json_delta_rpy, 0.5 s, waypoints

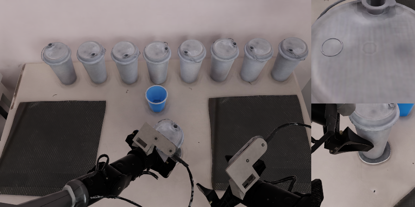R 195 -133 205, 57 51 -64, 67 -75 -1, 93. L 306 -12 100, 55 -52 -65, -68 -73 0, 93. Camera -2 -14 848, 52 2 -86, -1 -100 -3

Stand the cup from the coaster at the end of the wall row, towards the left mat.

{"right": {"rotation": {"roll": 0.1, "pitch": 0.1, "yaw": -0.1}, "grip": 1.00}, "left": {"position": {"x": 7.1, "y": -7.2, "z": 3.9}, "rotation": {"roll": -1.1, "pitch": -1.0, "yaw": 0.1}, "grip": 1.00}}
